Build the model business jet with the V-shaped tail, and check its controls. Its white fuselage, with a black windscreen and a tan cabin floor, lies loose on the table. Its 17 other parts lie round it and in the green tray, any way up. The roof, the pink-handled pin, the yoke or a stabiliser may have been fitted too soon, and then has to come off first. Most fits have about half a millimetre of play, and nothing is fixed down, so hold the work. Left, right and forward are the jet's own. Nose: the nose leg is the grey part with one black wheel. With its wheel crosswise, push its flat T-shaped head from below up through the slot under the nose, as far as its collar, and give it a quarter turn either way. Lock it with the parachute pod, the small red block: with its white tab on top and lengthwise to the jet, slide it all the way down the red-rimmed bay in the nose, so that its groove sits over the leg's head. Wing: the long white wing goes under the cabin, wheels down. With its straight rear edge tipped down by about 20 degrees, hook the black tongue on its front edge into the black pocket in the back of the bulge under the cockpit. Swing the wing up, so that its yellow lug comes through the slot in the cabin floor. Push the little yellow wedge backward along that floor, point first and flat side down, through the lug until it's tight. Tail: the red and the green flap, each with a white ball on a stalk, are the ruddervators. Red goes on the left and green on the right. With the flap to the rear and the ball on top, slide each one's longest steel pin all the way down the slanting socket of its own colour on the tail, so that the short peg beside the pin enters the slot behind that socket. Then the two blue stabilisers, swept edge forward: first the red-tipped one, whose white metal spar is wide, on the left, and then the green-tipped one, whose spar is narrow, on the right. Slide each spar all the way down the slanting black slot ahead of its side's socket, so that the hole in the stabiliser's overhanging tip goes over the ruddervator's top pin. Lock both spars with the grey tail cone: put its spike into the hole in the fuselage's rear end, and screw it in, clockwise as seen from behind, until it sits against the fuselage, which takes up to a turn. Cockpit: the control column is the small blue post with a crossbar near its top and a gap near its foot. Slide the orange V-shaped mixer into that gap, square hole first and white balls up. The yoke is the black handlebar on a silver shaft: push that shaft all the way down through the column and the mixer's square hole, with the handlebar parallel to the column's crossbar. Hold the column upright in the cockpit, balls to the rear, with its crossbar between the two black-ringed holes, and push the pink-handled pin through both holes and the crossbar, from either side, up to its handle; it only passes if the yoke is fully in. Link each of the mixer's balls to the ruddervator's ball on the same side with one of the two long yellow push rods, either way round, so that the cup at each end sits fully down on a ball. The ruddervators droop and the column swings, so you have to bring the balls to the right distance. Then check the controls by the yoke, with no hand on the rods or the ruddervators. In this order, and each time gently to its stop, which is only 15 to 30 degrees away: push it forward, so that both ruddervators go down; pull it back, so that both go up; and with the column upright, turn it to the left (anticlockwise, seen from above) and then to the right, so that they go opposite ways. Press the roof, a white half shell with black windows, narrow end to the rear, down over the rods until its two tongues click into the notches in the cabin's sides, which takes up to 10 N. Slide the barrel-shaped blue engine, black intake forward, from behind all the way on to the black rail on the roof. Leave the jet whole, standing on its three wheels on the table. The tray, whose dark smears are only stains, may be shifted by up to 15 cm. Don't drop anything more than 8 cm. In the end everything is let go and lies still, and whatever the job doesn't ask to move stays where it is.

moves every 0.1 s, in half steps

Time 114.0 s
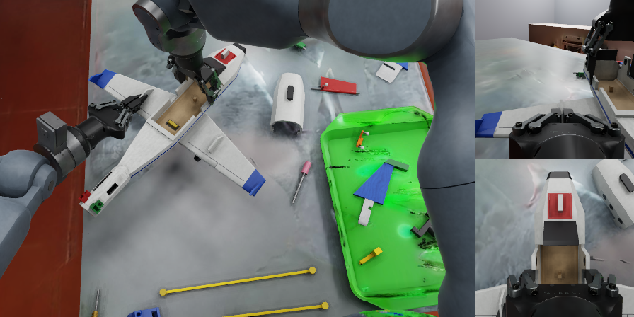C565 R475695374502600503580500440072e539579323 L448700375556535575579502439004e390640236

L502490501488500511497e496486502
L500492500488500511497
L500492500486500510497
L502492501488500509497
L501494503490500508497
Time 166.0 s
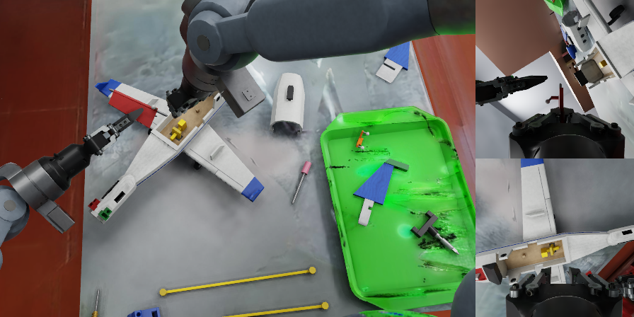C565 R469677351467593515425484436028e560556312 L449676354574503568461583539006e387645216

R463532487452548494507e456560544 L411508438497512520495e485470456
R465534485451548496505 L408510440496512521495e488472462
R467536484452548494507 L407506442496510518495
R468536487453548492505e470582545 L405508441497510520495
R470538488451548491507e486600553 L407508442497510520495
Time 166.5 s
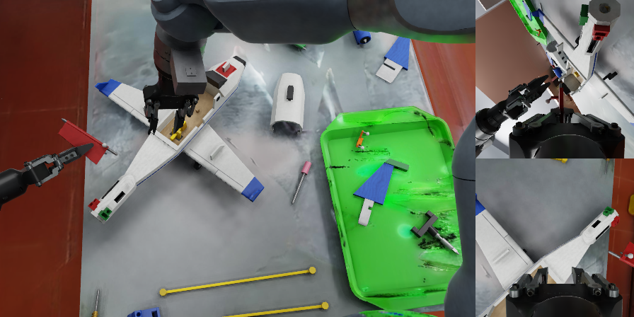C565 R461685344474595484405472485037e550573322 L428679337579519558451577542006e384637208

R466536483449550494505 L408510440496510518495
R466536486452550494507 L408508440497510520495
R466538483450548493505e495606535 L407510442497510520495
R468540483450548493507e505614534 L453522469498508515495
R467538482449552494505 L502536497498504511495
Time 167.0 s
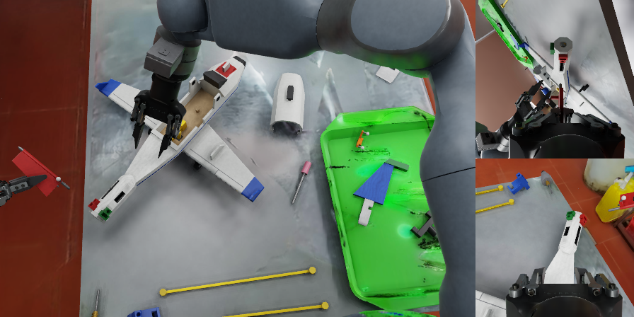C565 R452694338466583455409483539046e547597331 L411683325580533550443570544006e382632205

R475530487458542495505 L533538499499504506495
R481526488465532495500 L535530493
R489518495477522495500 L519516493
R494514499488514497500 L508504495
R496504500494506499500e510520504 Le497488505
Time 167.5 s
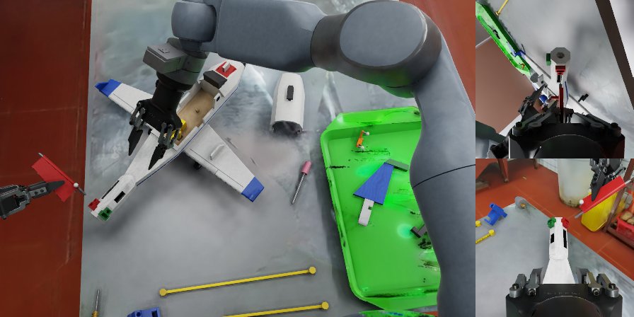C565 R448698335457573446420497560049e547608332 L416688324580535549443569545006e383633205

Re508514503 Le497488505
hold
hold
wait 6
R491508485
R480516468
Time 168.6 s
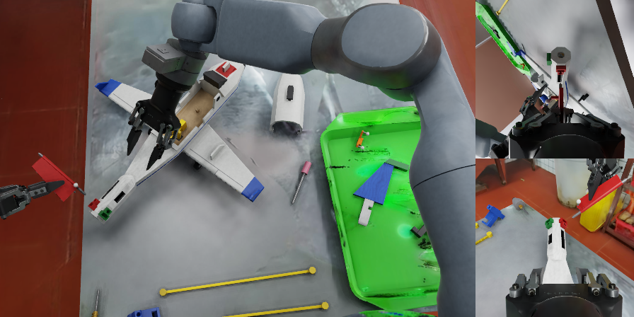C565 R446699335456572446421498561049e547610332 L416688324580535549443569545006e382631205

R473528453 L503506499
R469534448 L507510497501500498495
R479528461 L510514495
R488522474e500524500 L513516494
R494512487e506518501 L508510498
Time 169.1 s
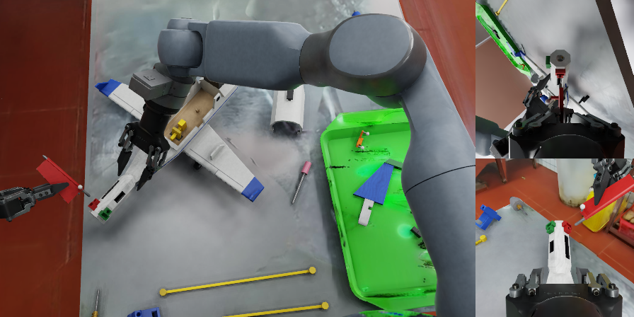C565 R441705327458573446420498561049e544613332 L418690324580534549443569545006e382632205

R494502491 L504504498
hold
hold
hold
R499498497502500501476
R500498500502500501476
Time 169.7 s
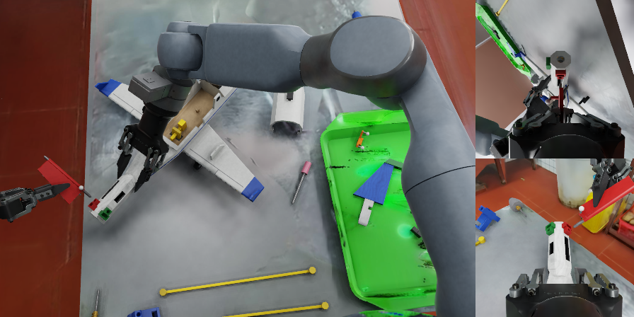C565 R441706326457572446421498561040e545614332 L418690323580534549443569545006e382632205

R501498498500500500482
R500498500501500498490
R500498500501500498490
R500498500500498500490
hold
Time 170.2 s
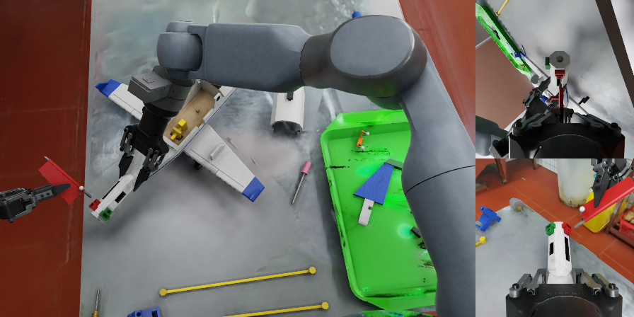C565 R441705326457573446420498561036e545614332 L418690323580534549443569545006e383632205

hold
hold
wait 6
L502504497
L506508494
L509510494501500498495
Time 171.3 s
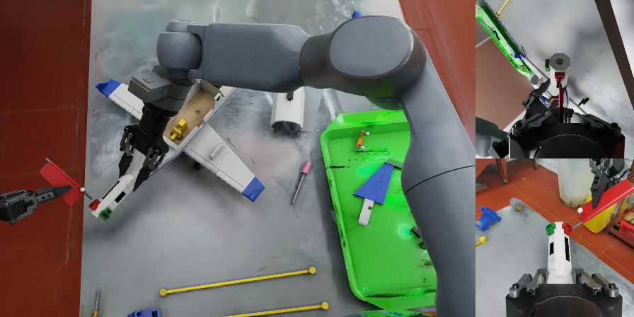C565 R441705326457573446420498560036e545614332 L418691323580534549443569545006e383632204

L511510493
L510512492
L510512492
L510512492
L510514492
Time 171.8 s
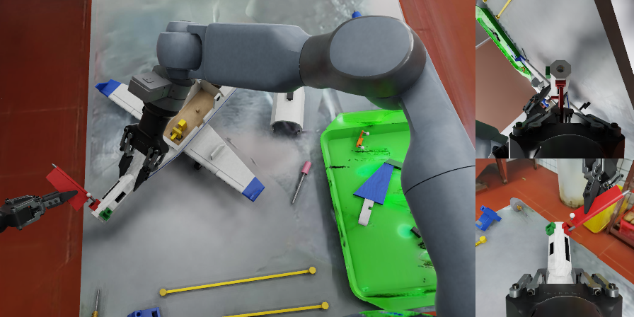C565 R441705326457573446420498560036e545614332 L421694321580533549444569545006e383633203

L510512492
L510512492
L509512494
L510512495
L507508497
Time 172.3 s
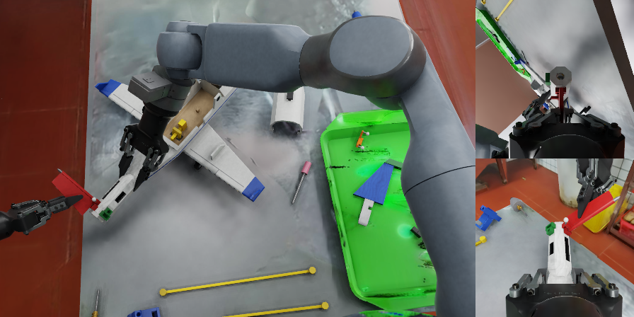C565 R441705326458573446420498560036e545614332 L423696320580533550444569545006e383633202

L504506498
L504506498
L504506498
L504504498
L504504498
L504504498
L504504498
L504504498
L504504498
L504504498
L502504497
L502504497
L500502500
L499500502
R500500500500502500514 L499500502500500500514
R500500500500502500512 L499500502502500501512
R501502498500500500509 L500500500502500501509
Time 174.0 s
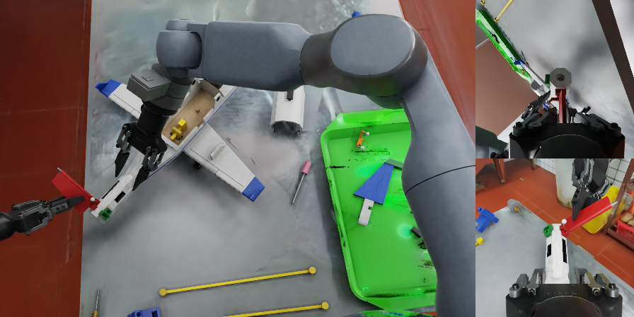C565 R440704327456572447421497561045e545614332 L423696320580533550444569545015e383633202

R508508495
R509508494 L497496501
R509508494 L496496502
R508508495 L496496502
R516498505 L479490492
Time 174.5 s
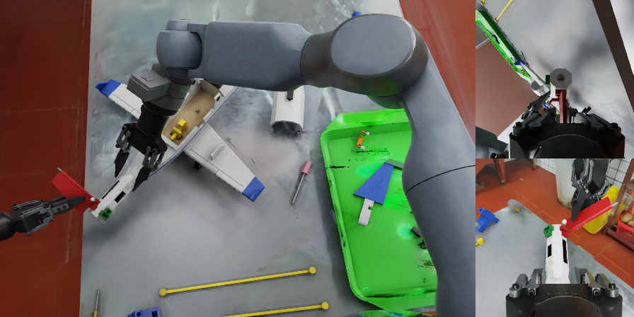C565 R440704327456572447421497561046e546613332 L423696319581533549444569546016e383632201

R522486514 L462482481
R536466537506500494500 L443442474
R546454552511500490500e532470506 L441404470
R555450563518500486500e533456504 L452396479
R555454563521500485500 L470410488
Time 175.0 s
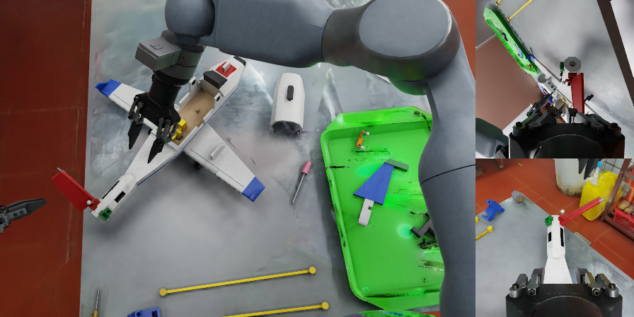C565 R449693339461580454421496561046e551605333 L411680312580533550443569545016e382626195

R556454561525498483500 L487440494
R560456563524498480500 L488458500
R570468576528500477500 L496480500
R578480591534500476500 L496488502
R594498610541500471495 L497494501
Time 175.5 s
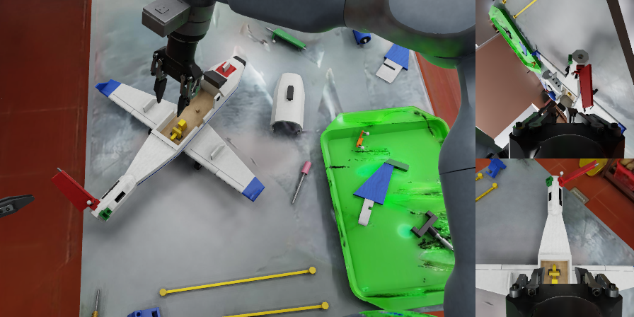C565 R465683360477595479420493559046e554590330 L410674312580533550443569545016e382624193

R604510621546500467495 L499494502
R608516626547500466492 L499494502
R606514622547500466495 L499494502
R606514625547500466493e500490496 L497494501
R609516624547500466495e502504501 L497494501
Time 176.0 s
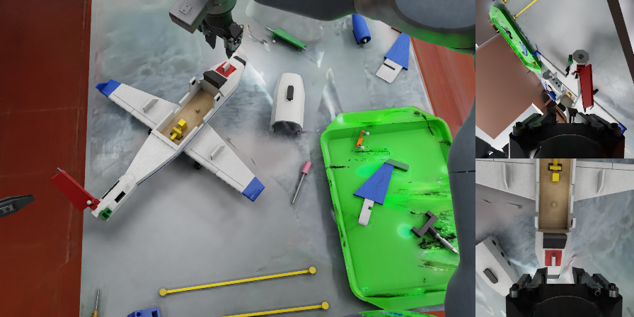C565 R490684395505597524417490555037e554582328 L410674311580533550443569545016e382624193

R592534602540502470493 L499494502e497488505
R580554580530502474495 L499494502e499486506
R564566563525500478493 L496496502
R561570561523500481495e492554516 L496496502
R560570559522500480493e494564517 L499496502
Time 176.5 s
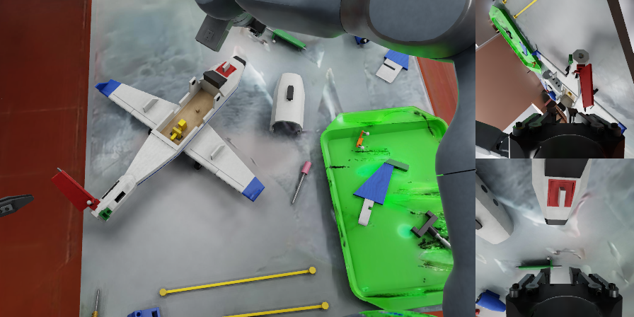C565 R507696416522584550416491553027e551589329 L410674312580533550443569546016e382622193

R558574555520502482495 L499496502
R550562548518502486494
R541552537515500488500 L499496502
R529534525510500492500 L499498502
R522526514504502493500 L497498501
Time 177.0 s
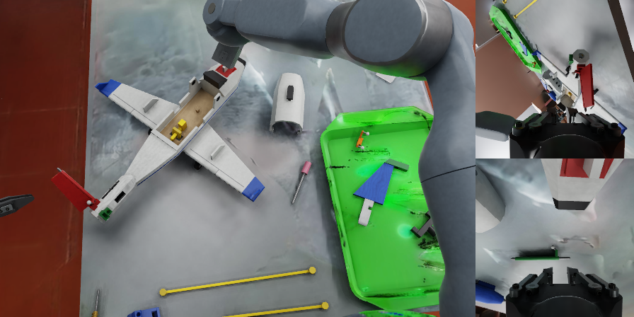C565 R516707426529574561415491552021e548600332 L410674312580533550443569546016e382622193

R513514506e507524504 L497496501
R509510501e510518504 L499496502
R508510495 L499496502
R509508496 L497496501
R509508496 L497496501
R509508496 L496498502
R509508496 L498496503
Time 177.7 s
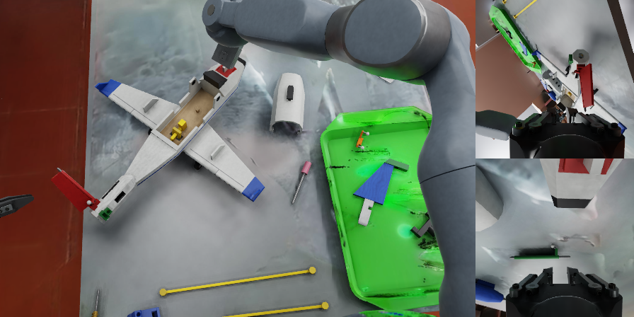C565 R516707427530573561415492552021e549602332 L410674312580533550443569546016e382622193

R507508497 L499496502
R504506498
R503502499
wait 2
R502524504
R505546508499498502500
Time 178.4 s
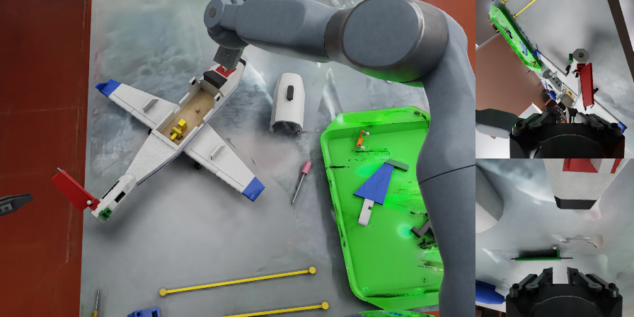C565 R517711427531573561415492552021e549605332 L410673312580533550443569546016e382622193

R505558510
R508552517497500501500
R506536520
R505522519e502538501
R501508510e508522503
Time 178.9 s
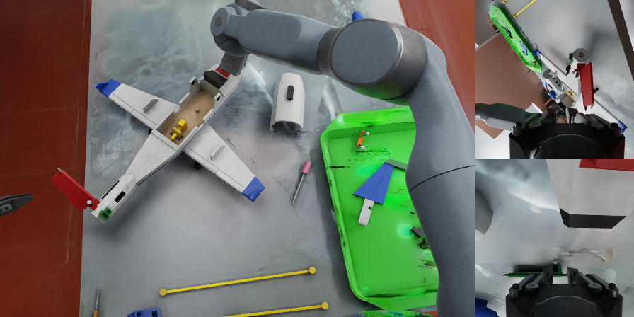C565 R519720431530574560415492552021e547614332 L410673312580533550443569546016e382622193

R500506500
R500500500499500502479
R497500501500500500479
R499500502500500500487
hold
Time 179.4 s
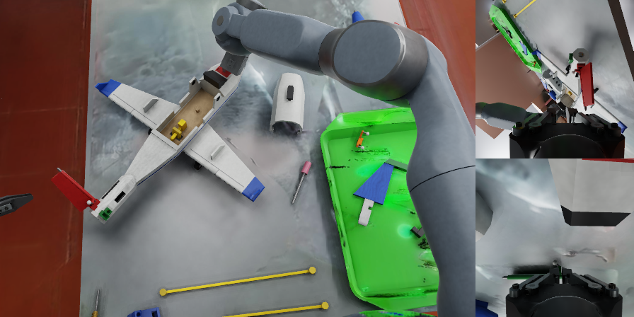C565 R519721431530574560415492552004e548615333 L410673312580533550443569546016e382622194

hold
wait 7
R498478499 L526496504510512506500
R498456499 L554492508520526513500
R490412463493506507497 L590484514532540517506
R485386425486512515497 L607480517538548521506
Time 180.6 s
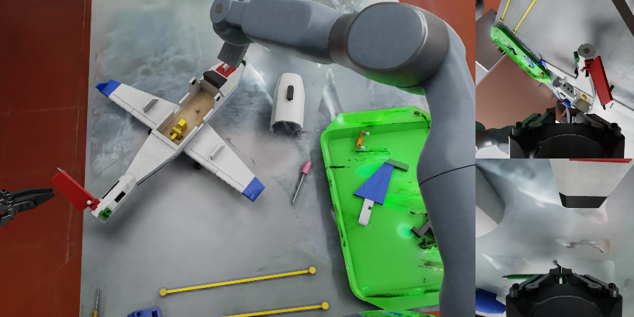C565 R518710426530577556417492556004e553607333 L422672313586534538449553567019e382623200

R485408413475520529497 L615478520542552524508
R499450410462528538497e588460498 L613478518541552525505
R517468416457534539496e593486499 L613478516541552525506
R512464420460534541497 L613476516542552524500
R509462421461534540497 L613478516542552524507
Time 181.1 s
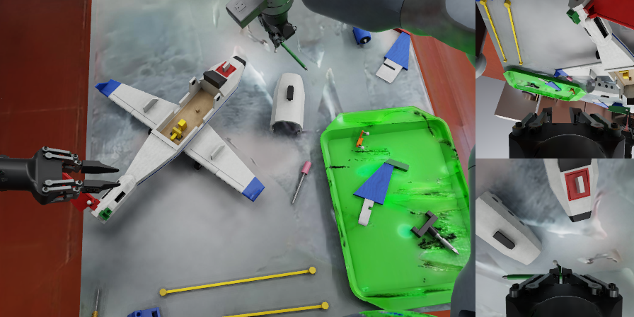C565 R518697403510598520439490579004e574596332 L451667317588545512480513597028e382624218

R515464420459534540496 L613480516542550524505
R512464420460534541496 L613478516542552524507
R515462422461534540496 L611480515541552525505
R513464419460532539496e588506472 L610478516541552525506
R511466417459532540496e588510468 L610478516542552524500
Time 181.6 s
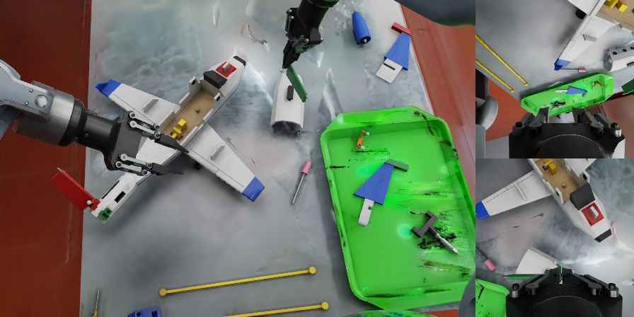C565 R520687383474595485467506594004e597599326 L479663321577564493527478594037e389620242

R518468417460534539496 L610480516542552524506
R517466416460534539496 L610480516541550525505e552438594
R514470412457532539496 L610480516541550525507e562424590
R513468411457532539496 L605482516541552525505
R514470412460532539496 L589486513534544521505
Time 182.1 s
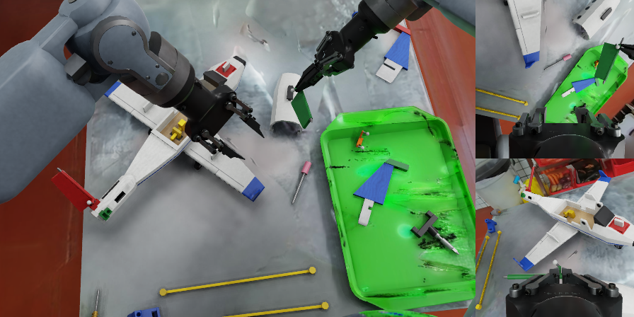C565 R524677363435569468490534593004e620607313 L506659324556582489570460559045e403606264

R513468411460532539496 L570488513527534517500e558434547
R512468409457532539496 L545492511518520509500e539432524
R514470410457532539496 L526494507512512507500
R482486418468524529496 L508502503504506505500
R451502427477516521496 L504500500
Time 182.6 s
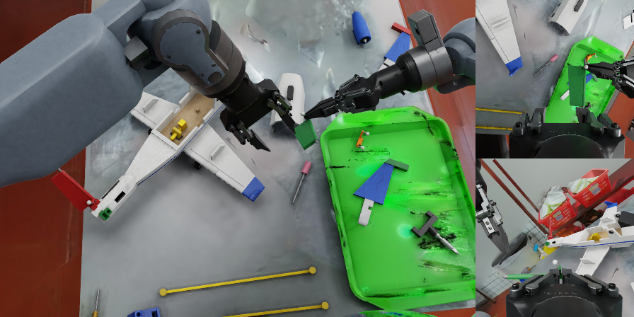C565 R524671345410533474499561579004e638613295 L515657326549587492580459543047e412595271

R448502447488504511496 Le505460492
R470508469493498503496 Le506454490
R486500492 L496502502
R494500494
hold
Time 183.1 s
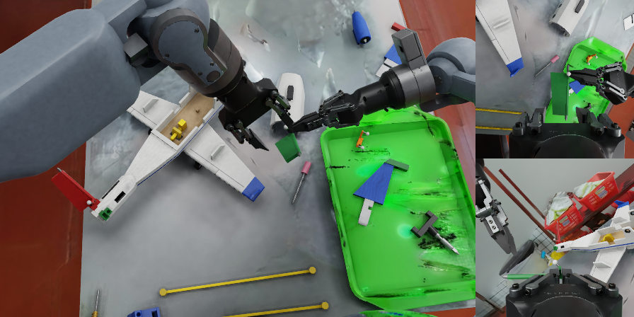C565 R518672340408529473498564577004e637614296 L515657326548587492580459543047e413590270

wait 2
L507522507
L515544514
L518560513
L520560513e519512519
L517544506e516500512
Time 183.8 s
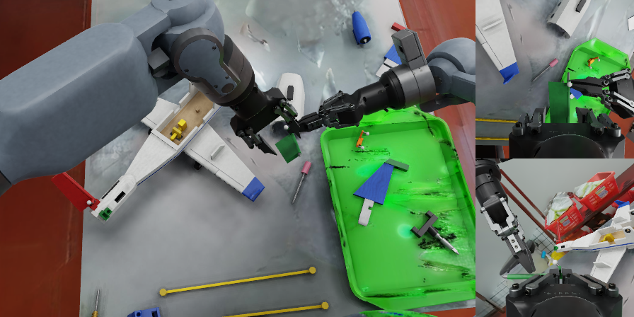C565 R518671340408529472498564576004e637614296 L519669329549587492580459543047e416593274

L512530500
L504512500
L501506498
L498502499502500501460
L500502500502500501460
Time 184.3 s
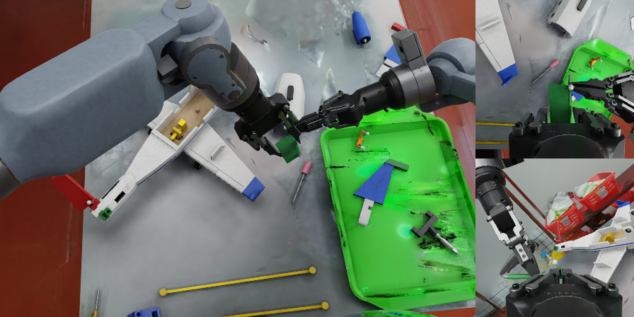C565 R518671340408529472497564576004e637614296 L520671329548587492581459543036e417593274

L500500500500500500463
L500498500500500500467
L500498500500500500467
L500500500500500500467
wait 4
R500500500500500500514
R500500500500500500513
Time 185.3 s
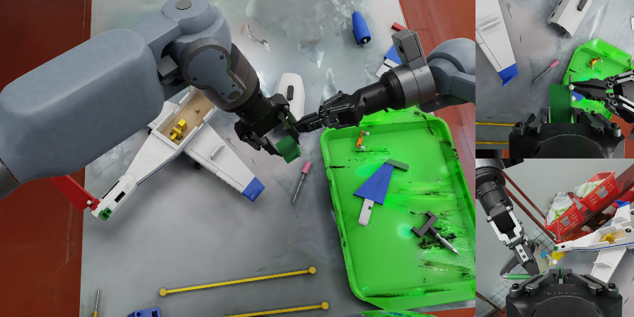C565 R518671340408529472497565576009e637614296 L520671329548587492581459543034e417593274

R500500500500500500511
hold
hold
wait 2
R520494505
R540488511
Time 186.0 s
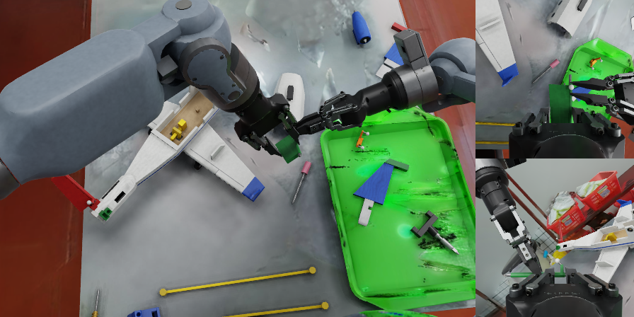C565 R521671339409529471497565576016e637614296 L520671329548587492581459543034e417593274

R570482527
R587476535503502499500
R525494532518486497506 L471504487497494505490
R451516522533468497506 L443510474493490507490e471478470
R389524504536456499510 L404518457490484513490e452474449
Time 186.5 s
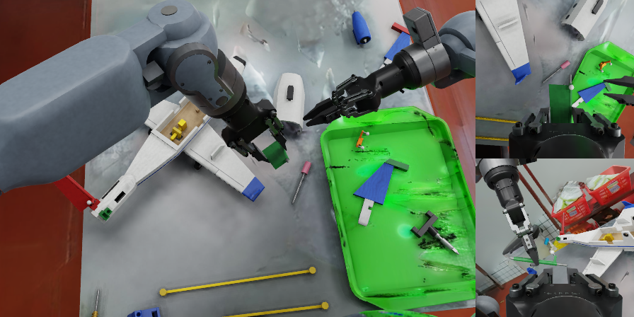C565 R523670344414535462485553584022e633613301 L512673325545589492580464549034e413591270

R379532502536458499507 L383524446488480519490
R372538498536460499510 L375526439487478518490
R372538498534460498507 L379526437487480518490
R373538499534460498510 L376526437487480518490
R371538500536460499507 L378524439487478518490
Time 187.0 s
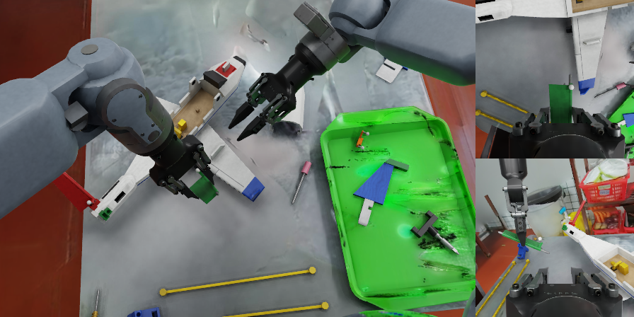C565 R491680342432551447453526584035e603614324 L480679311532594489572483567034e399588253

R372538501536460499510 L375524439487478518490e464480428
R371538503536460499507 L377524440487480518490e470476430
R370536504536460499510 L386522446488480516490
R370536504536460499507 L394524451489480514490
R384548489527470498507 L420528474492488509490
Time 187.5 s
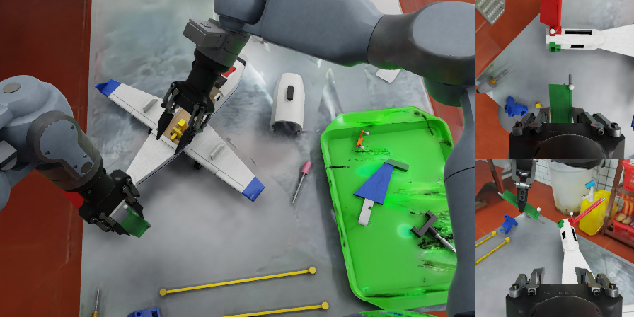C565 R459690339454569444424502565048e566614334 L452686298522596483561500579034e392586237

R400562476520480498500e379510493 L441532496496494507490e506478494
R447554479511490497500e433508494 L470520503e517464506
R476530485 L487502502
R496512502 L498496503
R499506502
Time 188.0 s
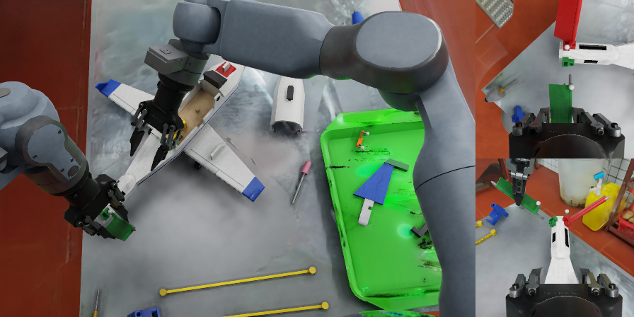C565 R449699335458573446420498560051e551616333 L446689298520596482559503581034e393582237

hold
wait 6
R486508484
R474514470
R467522454497500501500 L497502501
R468526452 L493504503e516472508
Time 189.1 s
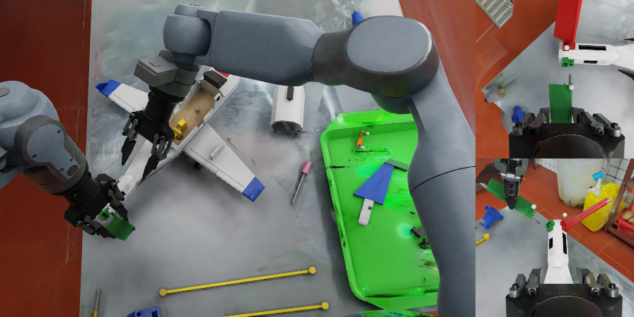C565 R443702330457573446421498561051e549617333 L446689298520596482559502581034e393582237

R477524465 L491506506500502500490e520468510
R485520474 L486504508
R495510490 L491504504
R499504494
hold
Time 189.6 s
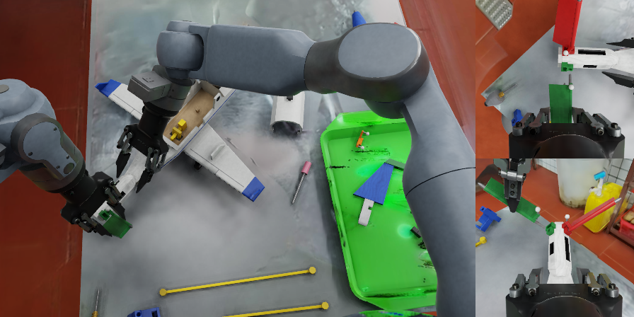C565 R441705326458572446420499561051e547619332 L444690300520596482560502580034e395578238

hold
hold
R500498500500500500475
R500500500500500500474
R500500500500500500481
R500498500500500500491
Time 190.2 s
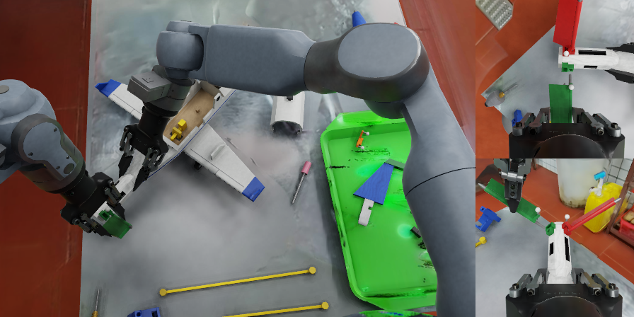C565 R441705326458573446420499561036e547619332 L444690299520596482560503580034e395578239

R500498500500500500491
R500500500500500500490
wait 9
L498504503
L495508504501502498490
L491510506
L491510506e509486508
L490510508e513482510
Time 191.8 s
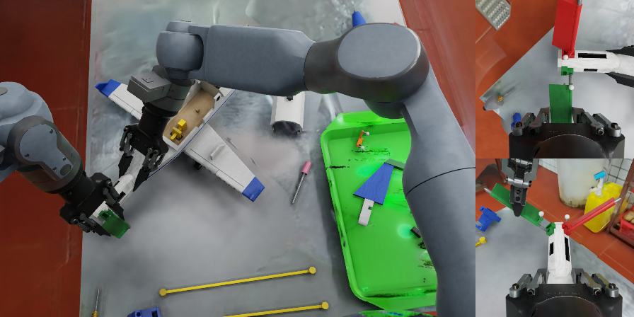C565 R441706326458573446421499561036e547619332 L443692300521596482561502579034e396578239

L488510509
L486512510
L489514510
L493510507
L493510507e508494510
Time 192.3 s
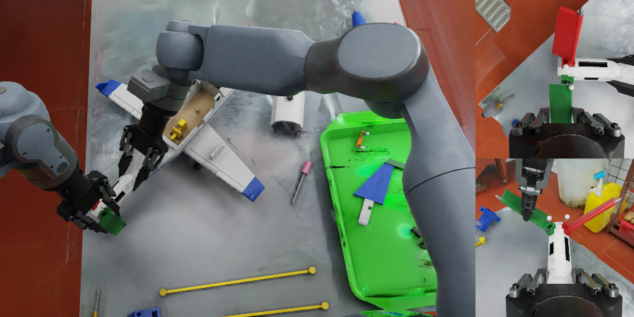C565 R441705326458573446421499561036e547619332 L440695302520596483561502580034e397578241

L491510506e508492510
L491510506
L495506504
L496506502
L498504503
L498504503
L498504503
L498504503
L498504503
L498504503
L496504502
L498504503
L498504503
L498504503
L496504502
L499502502
L502502501
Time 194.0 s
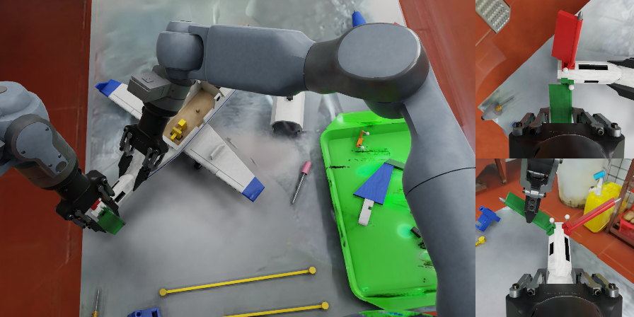C565 R441706326457573446421499561036e547619332 L440696303520596482561502579034e398578243

R501498498500500500514 L502502501500500500514
R501498498500500500512 L500502500500500500511
R498498499500500500509 L500502500500500500510
R497502505
R496502507
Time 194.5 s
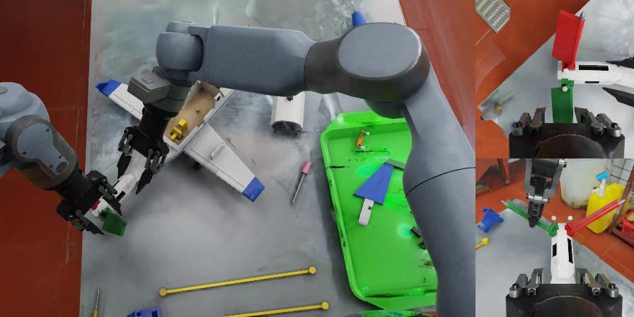C565 R441705325458572445420500560046e548619332 L440696303521596482561502579044e398577242

R496502507
R496502507
R505486519 L495476504
R513470532 L490454508
R548440567506504499500 L487400518
R578422595508504498500 L487358518
R600446597516504493500 L487366520
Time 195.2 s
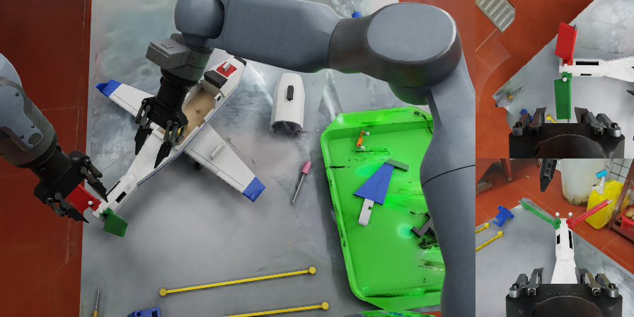C565 R454694338460575448420500560046e556612334 L438676304521596481561502579044e399571238

R608484581521502489500 L491398515
R616504563521500485500 L494436506
R616506560520500487500 L497456508
R615504562520500487500 L498480503e520472498
R616506563520500487500 L501492503e521472501
